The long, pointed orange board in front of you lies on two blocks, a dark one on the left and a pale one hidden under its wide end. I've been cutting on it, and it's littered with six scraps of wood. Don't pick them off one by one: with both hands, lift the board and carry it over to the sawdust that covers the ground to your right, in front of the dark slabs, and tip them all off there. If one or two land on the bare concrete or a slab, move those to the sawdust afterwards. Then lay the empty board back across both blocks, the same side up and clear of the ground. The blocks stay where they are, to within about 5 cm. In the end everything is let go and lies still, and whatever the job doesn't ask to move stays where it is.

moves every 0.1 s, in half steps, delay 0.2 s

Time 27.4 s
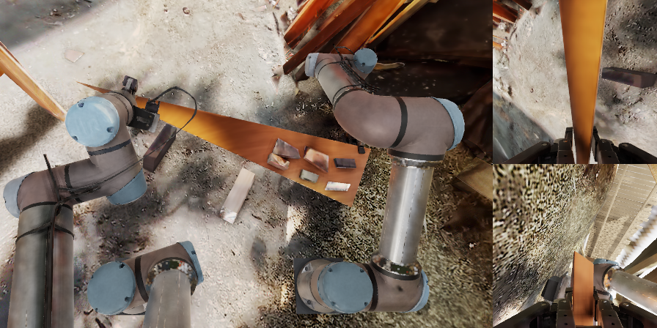C568 R608721349503511401529405490025 L432663359485575564466557425025

R524498502500496503490 L529476469
R523498500500496503490 L530476468
R523498500499496504490 L530476468501496501490
R523498500499494504490 L530474468501496504490
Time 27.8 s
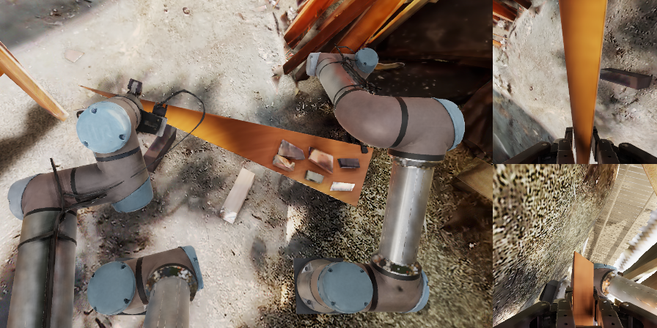C568 R611722349505511401531405491025 L435661355482575564466557425025

R521498499500494506490 L530474468501494504490
R521498499500494506490 L530474468501494504490
R521498499499494504490 L530474468501494504490
R521498499499494504490 L530474468501494504490
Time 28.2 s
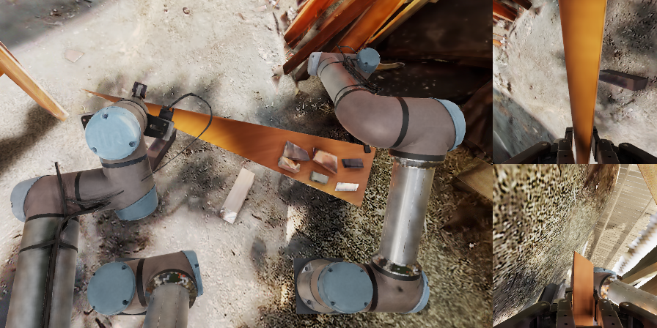C568 R613722349507512401533406491025 L439658351480574564467556424025

R520498500499496504490 L529474469501494504490
R520498500499496504490 L529474469
R518498499499496504490 L529474469501496504490
R518498499499494504490 L529474469500496503490
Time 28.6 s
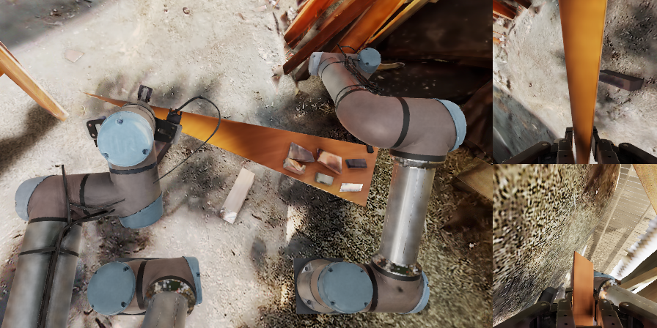C568 R616722350509512401534406492025 L442655347477574563468556423025

R518498499499494504490 L529474466501496504490
R518500499499494504490 L529472466501494504490
R518500499500494506490 L530472468501494504490
R517500500500494506490 L530472468501494504490
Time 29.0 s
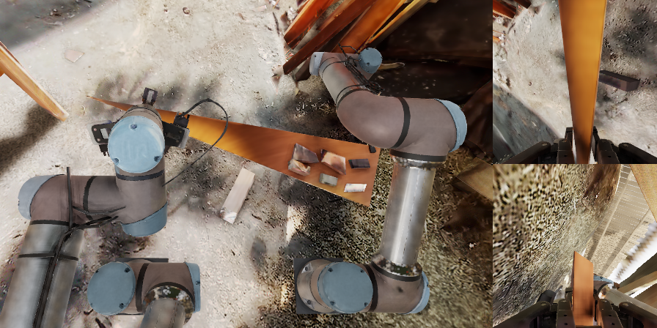C568 R618722350511512401536407493025 L446653343474574563469555423025

R517500500500496506490 L529474469501494504490
R516500499499496504490 L527472470
R516500499499496504490 L527472470500496503490
R514500497499494504490 L527472470500496503490
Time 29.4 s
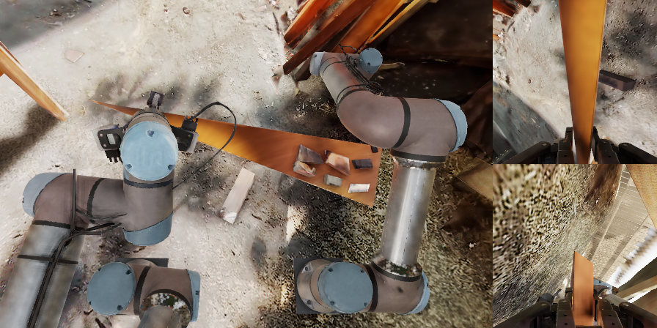C568 R620722350514512402538408494025 L449650339471573562470555422025

R514500497499494504490 L529472469501494504490
R513500499499494504490 L530472471501494504490
R514500497499494504490 L530470471501494504490
R513500499500494506490 L530470471501494504490
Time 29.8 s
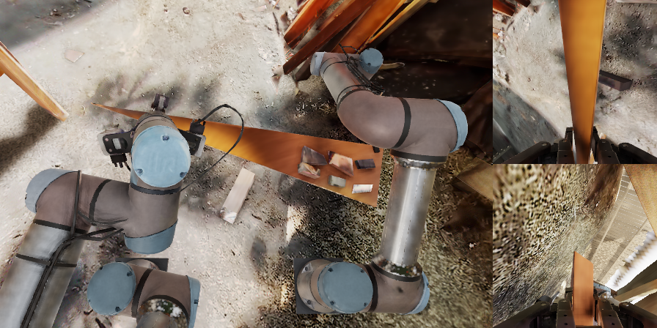C568 R621722350515512402540408495025 L452647335469573561471554421025

R513500499500494506490 L528470472501496504490
R513500499499494507490 L527470473501496504490
R511498500499494507490 L527470473500496506490
R511498500497494506490 L527468473500494506490
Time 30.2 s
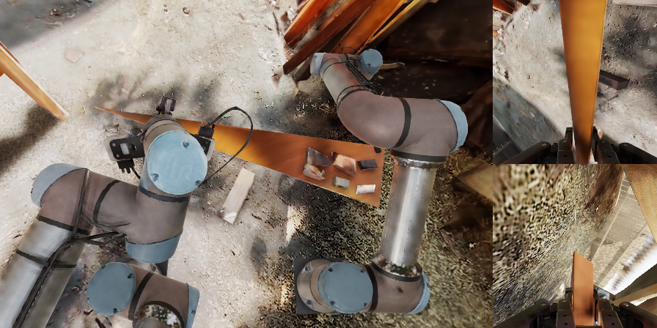C568 R623723350518512402542409496025 L456643332466572561471554421025

R510498499497496506490 L527468473500494506490
R510498499499496504490 L528468475500494506490
R510498499499496504490 L528468475500494506490
R510500499499496507490 L528468475500496506490
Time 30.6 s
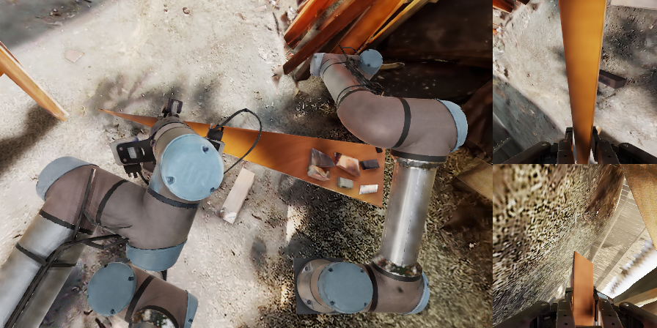C568 R624723350519512403544410497025 L459640329463571560472553420025

R510500499499494507490 L527468476499496504490
R509500497499494507490 L528468478499496504490
R509500497499494507490 L528466478499496504490
R507498499499494507490 L527464479500496506490
